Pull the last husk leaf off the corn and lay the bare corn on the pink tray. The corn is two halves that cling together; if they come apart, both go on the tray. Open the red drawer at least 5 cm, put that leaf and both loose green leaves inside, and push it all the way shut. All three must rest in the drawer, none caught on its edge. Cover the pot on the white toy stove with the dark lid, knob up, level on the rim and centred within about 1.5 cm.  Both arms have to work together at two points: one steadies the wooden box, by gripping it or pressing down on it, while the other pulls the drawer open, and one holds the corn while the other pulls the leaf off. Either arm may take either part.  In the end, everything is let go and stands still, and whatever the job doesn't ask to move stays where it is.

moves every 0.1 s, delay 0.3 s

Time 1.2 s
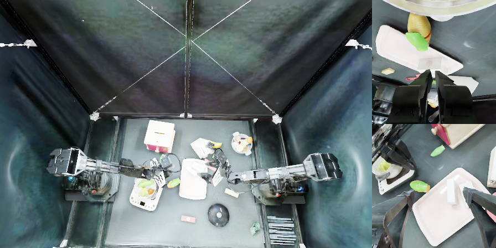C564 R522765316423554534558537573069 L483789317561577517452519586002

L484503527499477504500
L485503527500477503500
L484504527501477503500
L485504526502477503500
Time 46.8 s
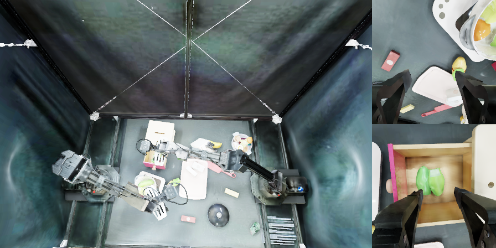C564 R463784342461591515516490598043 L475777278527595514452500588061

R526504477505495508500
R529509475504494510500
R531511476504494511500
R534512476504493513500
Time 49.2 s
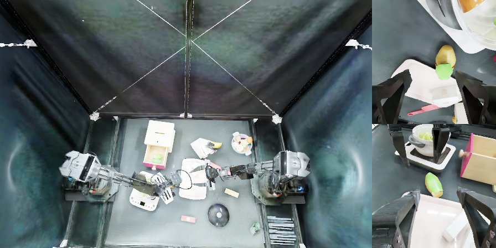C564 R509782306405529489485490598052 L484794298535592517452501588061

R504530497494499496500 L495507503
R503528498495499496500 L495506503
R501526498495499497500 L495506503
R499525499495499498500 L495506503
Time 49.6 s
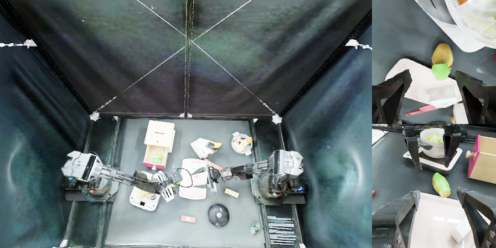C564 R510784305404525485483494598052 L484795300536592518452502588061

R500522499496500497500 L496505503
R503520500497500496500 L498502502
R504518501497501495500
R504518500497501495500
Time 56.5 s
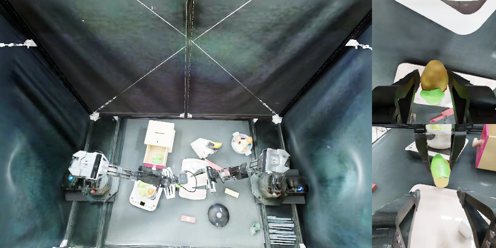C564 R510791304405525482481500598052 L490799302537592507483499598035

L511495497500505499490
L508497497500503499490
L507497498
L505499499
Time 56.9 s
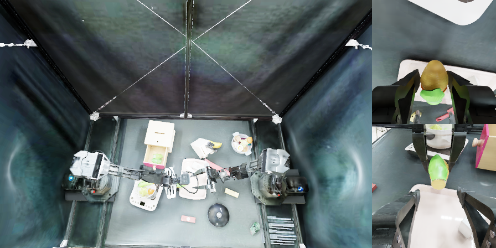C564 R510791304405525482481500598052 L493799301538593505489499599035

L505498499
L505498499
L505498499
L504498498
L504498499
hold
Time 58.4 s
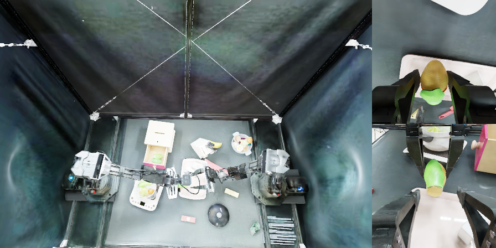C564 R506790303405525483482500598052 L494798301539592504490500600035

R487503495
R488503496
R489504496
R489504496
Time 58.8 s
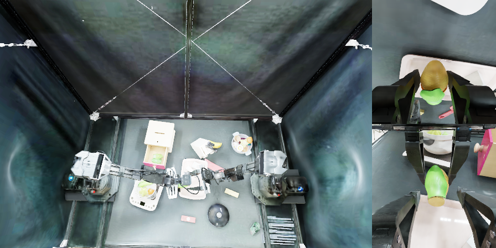C564 R502791303405525483483500598052 L494798301539592504490500600035

R489503496
R490503497
R493503497
R495502497
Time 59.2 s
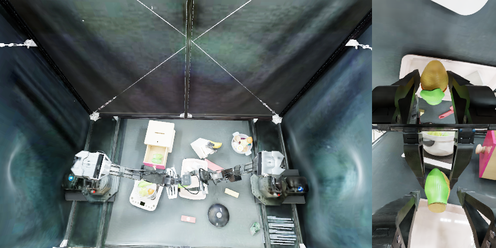C564 R499791302405525483483499598052 L494798301539592504490500600035

R496501497
R496501497
R497502497
R497501497
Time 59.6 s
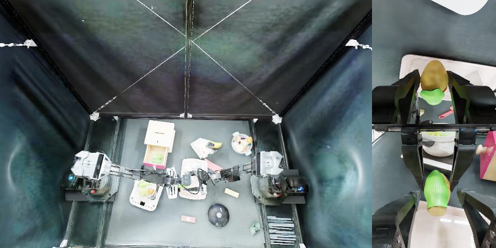C564 R498792302405525483483499598052 L494798301539592504490500600035

R498501498
hold
hold
hold
hold
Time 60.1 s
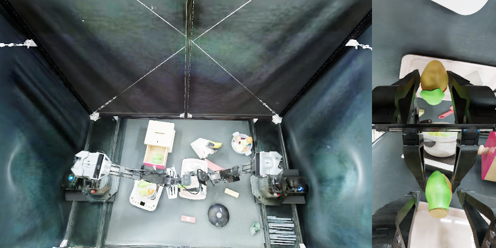C564 R497792301405525483482499598052 L494798301539592504490500600035

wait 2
R500500500500500500460
R500501499500500500460
R500500500500500500462
R500500500499500500467
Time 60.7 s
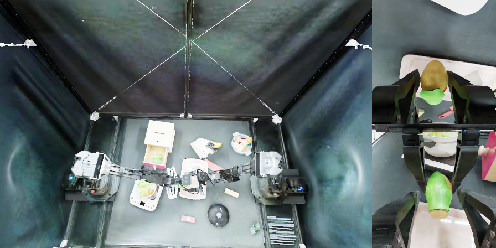C564 R497792301405525483482499598039 L494798301539592504490500600035

R500500501499501500467
R500500500499501500467
R503493501
R505487502500501502490
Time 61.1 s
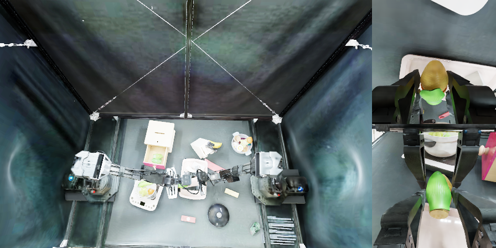C564 R497792301405525483482499598035 L494798301539592504490500600035

R512480504
R518472505499502503490
R523465508498504503490 L496502501
R526461509498505504490 L493506501500500503490
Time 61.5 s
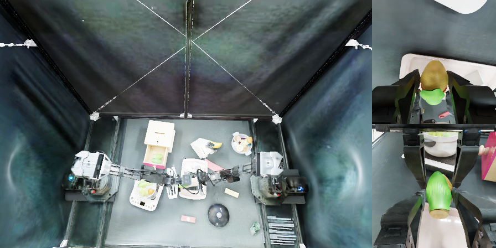C564 R498792301405526483482499598035 L495797301540592504490500600035

R526468516497508501469 L494505501
R524470524495511499469 L496503500
R516474532492513496469 L498501500
R508478538491515495490
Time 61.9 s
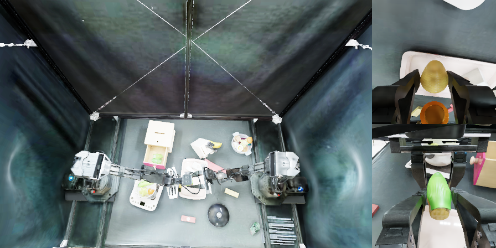C564 R505780302403522486486500599033 L495797301540592504490500600035

R504487531493512495490
R497486528492513495490
R492484529489514494490
R487484529486515493490
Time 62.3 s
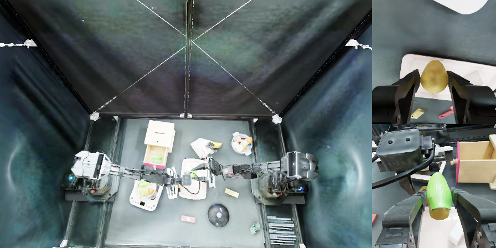C564 R509771313403526500503510599033 L494798301539592504490500600035

R484485529485515493490
R483486526485515492490 L503501500
R482487524486515492490 L506502499
R481490521486515491490 L510502499
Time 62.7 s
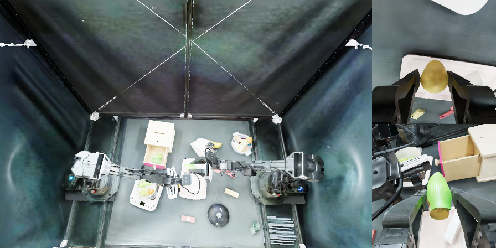C564 R505767322407536511520525595033 L494798301539592504490500600035

R480492519485514491490 L514500499
R480494516484514492490 L517499498
R479493514484514492490 L518499498
R479494514485515492490 L520499498500500497490
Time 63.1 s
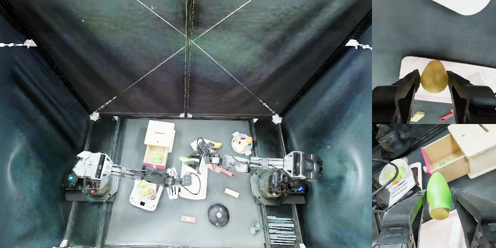C564 R499764329414548520540537584033 L496800301537593504490500600035

R479493513486514492490 L520500497
R479494511487513492490 L522501498
R478493510487514492490 L522500497
R477494508486515492490 L521500497
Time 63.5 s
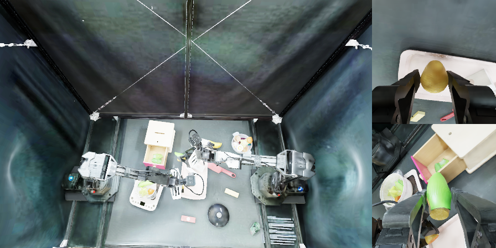C564 R492763334424560524558548565033 L500801301538593504490500600035

R477493507487515493490 L520498498500500497490
R476495505487514493490 L519498497499500497490
R474495503487514493490 L518498497499500497490
R470499498486515493490 L516498498
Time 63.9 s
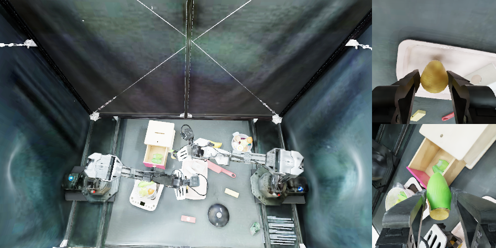C564 R485762337435572525574551543033 L506802300538592504490500600035

R467500494486515493490 L515498498
R466506489488513493490 L513498498
R466510488489511493490 L512498498
R477506492493507495490 L509497499
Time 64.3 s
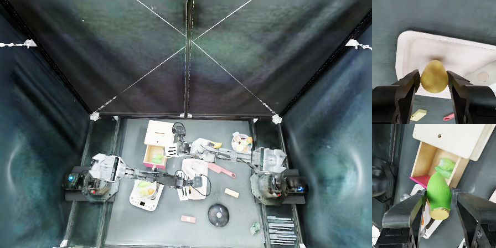C564 R476763338445580524584550522033 L509804300539592503490500600035

R483512498496506496490 L508497499
R485518503497506496490 L509497499
R490513504498504497490 L508497499
R492516505499503497490 L507498499500500498490
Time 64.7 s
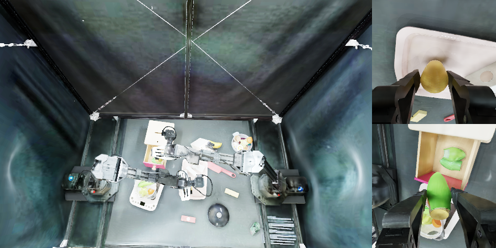C564 R465770334456588519590544504033 L510805299539592503490500600035

R491520507499503498490 L507499499
R489525509499503498490 L507499499500500499490
R488524510 L507499499
R493512510 L506498500
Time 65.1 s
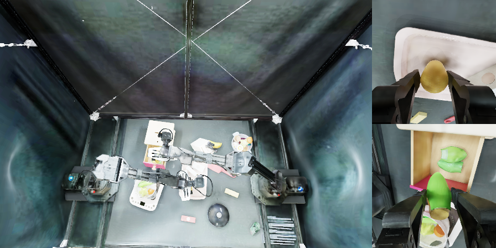C564 R462778334461590518592540499033 L510806299538592503490500600035

R493510509 L506497499
R492506509501501501490 L507498499500500499490
R491507509 L506499499
R494501509 L505498500
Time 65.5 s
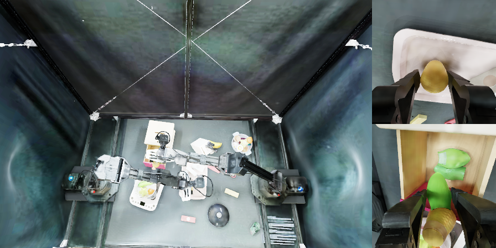C564 R459790335464592517593537497033 L511807299538593503490500600035

R496499510 L504499500
R496498509 L504498500
R496497509 L504498499
R496496510 L504498499
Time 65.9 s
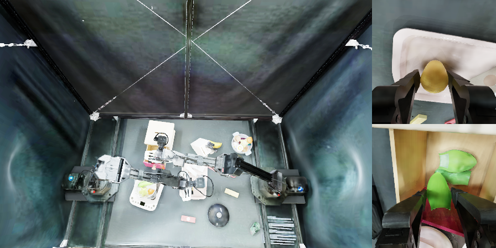C564 R456795336465592517593536497033 L511808299538593504490500600035

R497496509 L503499499
R497497509 L502498500
R497497509
R498494509 L501498499
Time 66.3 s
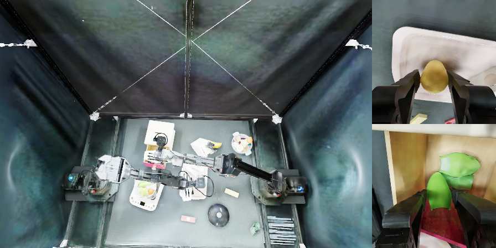C564 R455798336465592517593536497033 L512807299538592504491500600035

R499493507
R500491508
R500490507
R500491508
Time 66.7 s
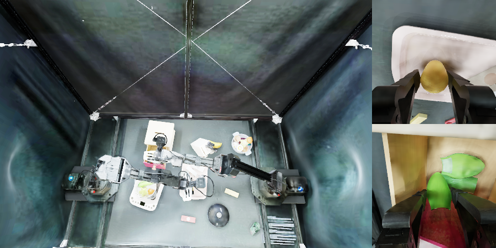C564 R454799337464592517593537496033 L512807299538592504491500600035

R500490507
R500491507
R500492506
R500493502
R499493501
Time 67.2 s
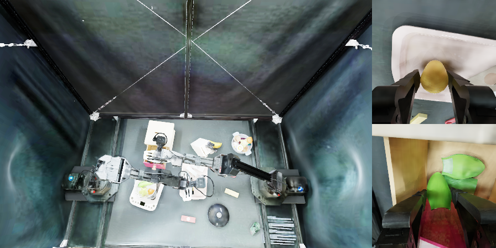C564 R454799337464592518593537496033 L512807299538592504491500600035

R499493500
R499494500
R499493500
R499494499
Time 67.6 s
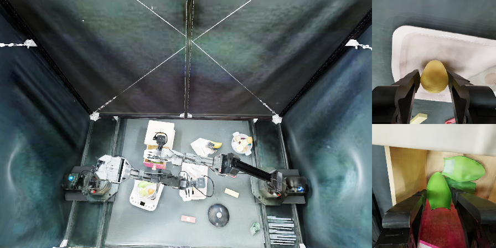C564 R455799339465592518593537496033 L512807299538592504491500600035

R499495499
hold
hold
hold
hold
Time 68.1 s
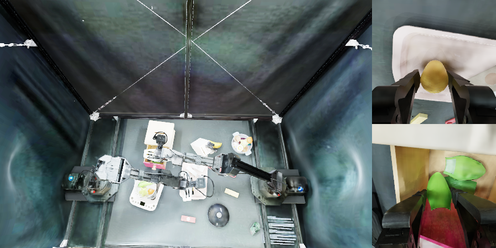C564 R454797339464591518593537496033 L512807299538592504491500600035

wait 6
R500501500500500500514 L501499500500500500521
R500501501500500500509 L500500501500500500521
R501501501500501500507 L500500500500499500518
hold
hold
hold
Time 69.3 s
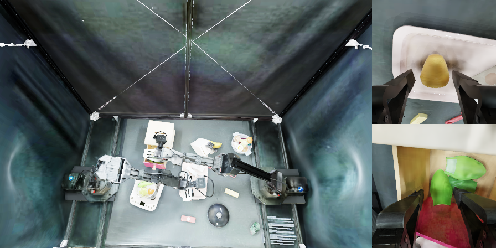C564 R454797339464591519593538496041 L512807299538592504490500600054

hold
L497485499500501498500
L494471499500501496500
R506487497 L481459491500503495500
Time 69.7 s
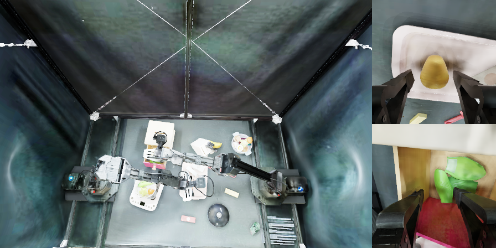C564 R454797339463591519592538496041 L512807299538592504490500600055

R511473495 L468459485500506496500
R514464493502499500500 L462472478500509500500
R515462489 L462487476500509503500
R515464487503499500500 L461499475501509505500
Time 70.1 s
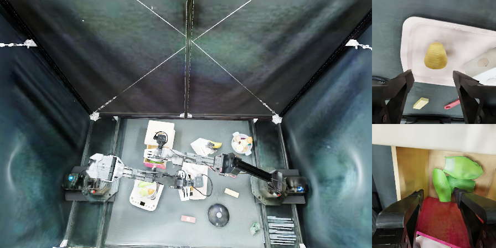C564 R456793339464591519592538496041 L508794297545589503493501600055

R510478488 L471504483501506505500
R507489484506500497468 L471503482501507504500
R506500480510500495468 L468503482501509505500
R506502474513500493480 L463502476501511505500
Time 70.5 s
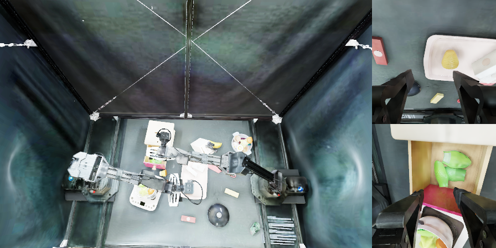C564 R460780336462590522592539497041 L497788288543590498503501600055

R504501478510499495500 L471505483501508504500
R503503480510500496500 L471504483501508504500
R503503483512501496500 L467504482501509504500
R504505482514501495500 L463503477502511504500
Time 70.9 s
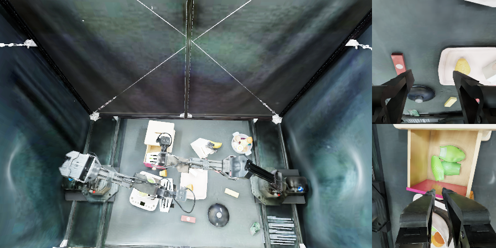C564 R462779329468589533594534501008 L488786281541591494513500599055

R503508482510500496500 L471505481501509504500
R501512482510500496500 L471505483502509504500
R502518486510501496500 L468506483502510504500
R504522486512501495500 L463505478502513504500
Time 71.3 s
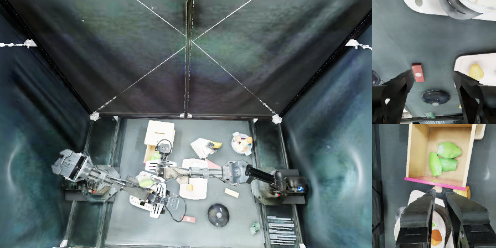C564 R463777324470584545595532504008 L478784274539592490524500597055

R503521487509500495500 L472506484501510504500
R502526490506499495500 L472506484501510504500
R502532496504500496500 L468506483502511504500
R502536498503500497500 L462505477502514504500
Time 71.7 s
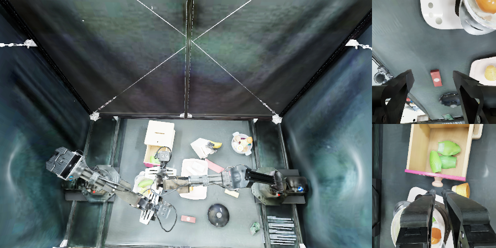C564 R464777320471579554595530506008 L469783267536592486536500593055

R502532499503500496500 L471507484502511503500
R502532498502499496500 L472506485502511503500
R502534497501499496500 L469506484502512503500
R502536497501499497500 L464505478502515503500
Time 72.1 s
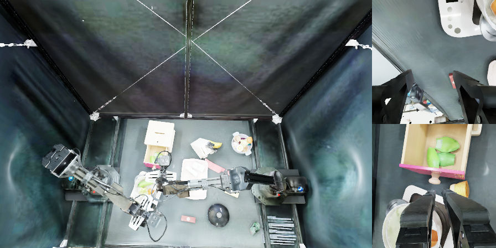C564 R464783319472578557595530506008 L459781259533592481549500587055

R503531505501500496500 L462505476502517503500
R504524512501500496500 L461505477503517503500
R504518517501500496500 L464505480503515504500
R506516526501500496500 L464506480503516503500
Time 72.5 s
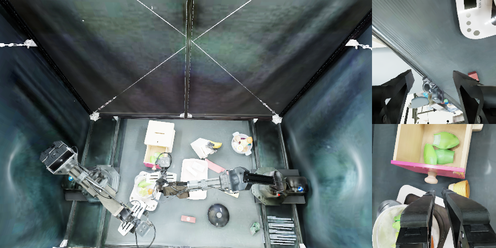C564 R464788319472578556595530507008 L449779252530592476562500578055

R507513534501500496500 L464506479503517503500
R506510532501500497500 L470507483503514503500
R506504534 L481509492503508503500
R506502539 L492509499503503502500
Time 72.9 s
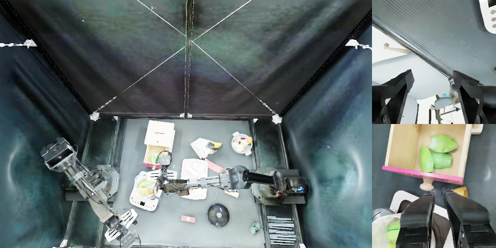C564 R465792325473578557596527507008 L437778243525593471576500565055

R505503532 L498509502503501502500
R505503531 L498509502503500502500
R505503529 L499509502503500502500
R505503526 L498509501502500502500
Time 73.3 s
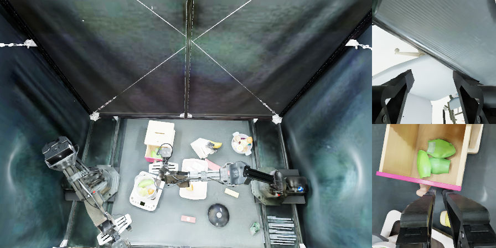C564 R466793336474578557596527507008 L433777241522593470580500560055

R505503524 L499508502
R504503520 L499506501
R504503517 L499505502
R504504514 L500503501
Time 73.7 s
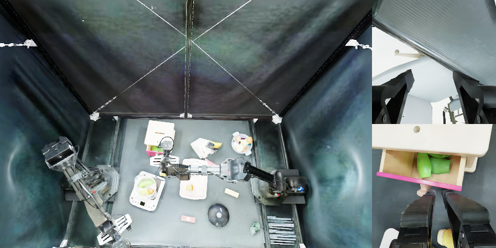C564 R467793344474578557596527507008 L433778241521593471580500559055

R503502513
R503502513500501500500
R504502513
R504503514
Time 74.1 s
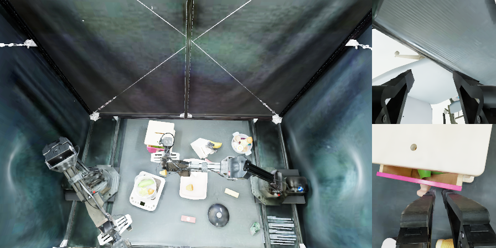C564 R468793348474578557596527507008 L433780241521594472580500559055

R504503511
R503503508
R503503505
R503504504
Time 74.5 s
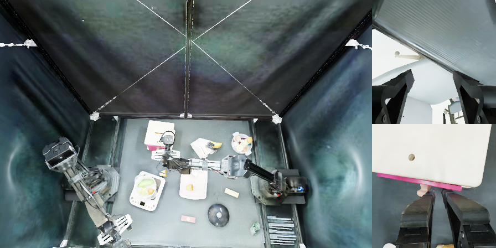C564 R468793350473578557596528507008 L432780241520594472580500560055

R502503505
R502503504
R501501503
R501502503
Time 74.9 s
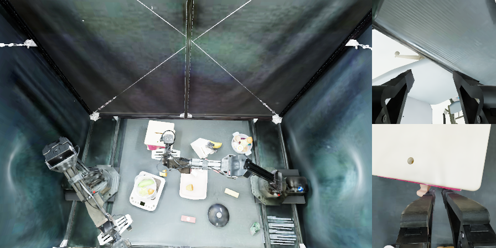C564 R468793351473578557596528507008 L432780241520594472580500559055

R501502503
R501503503
R501503503
R501501503
R501502502
R500501503
R501502503
R501502502
R500502502
R500501502
R501502502
R500502502
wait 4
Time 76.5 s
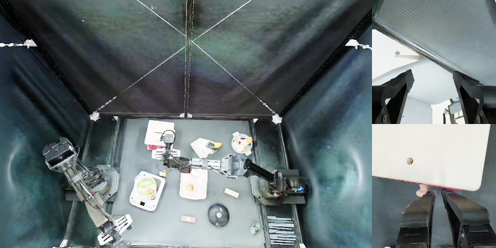C564 R468793351474578557596527507007 L432780241520594472580500559055

hold
R498498484497499500500
R497497471494499499500
R498496461488502498540
R498496455483503498540
R498499452479503497537
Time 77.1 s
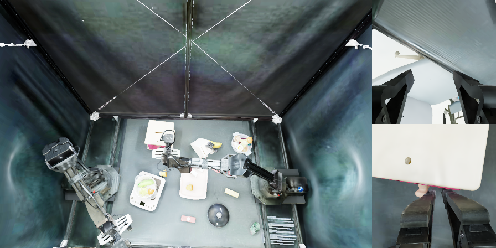C564 R469793351475579556596527505007 L432780241520594472580500559055

R498501454478504497518
R499501457478503496507
R500500461477502496500
R501503461478500495500
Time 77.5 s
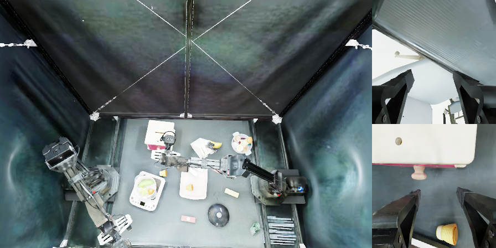C564 R470793343481589541597524493053 L432780241520594472580500559055

R500503464481499496500
R499503465485498497500
R498504467490496498500
R497504469494495499500
